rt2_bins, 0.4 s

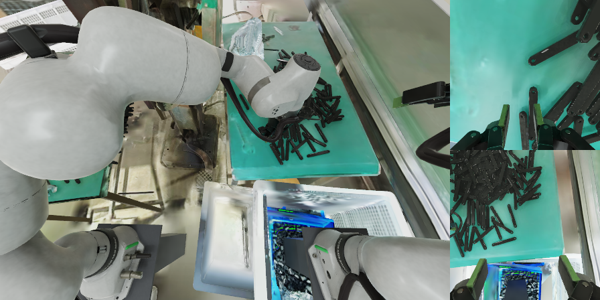R 346 -447 375, 45 -3 -89, 0 -100 3, 91. L 411 -178 86, -3 1 -100, 35 -94 -2, 35. Camera 67 6 690, 43 0 -90, 1 -100 0

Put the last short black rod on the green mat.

0 128 128 128 128 128 128 0 128 128 120 128 128 128 157
